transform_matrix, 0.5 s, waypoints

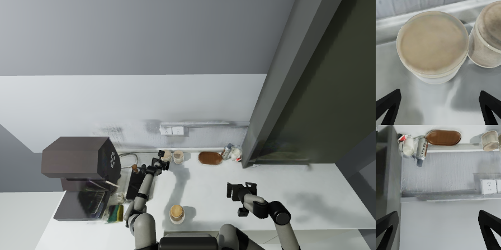R 275 -245 427, 79 3 -61, -3 100 2, 89. L 616 197 82, 69 -18 -70, -27 -96 -2, 89. Camera -87 1 1227, 70 0 -72, 0 -100 0
right matrix: -0.611 -0.025 0.791 0.275 0.003 0.999 0.034 -0.245 -0.792 0.023 -0.611 0.427; gripper: 0.089
left matrix: 0.668 -0.272 0.693 0.616 -0.206 -0.962 -0.179 0.197 0.715 -0.023 -0.698 0.082; gripper: 0.089

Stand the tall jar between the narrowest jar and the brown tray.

left matrix: 0.556 -0.673 0.489 0.503 -0.540 -0.739 -0.403 0.192 0.632 -0.040 -0.774 0.081; gripper: 0.090
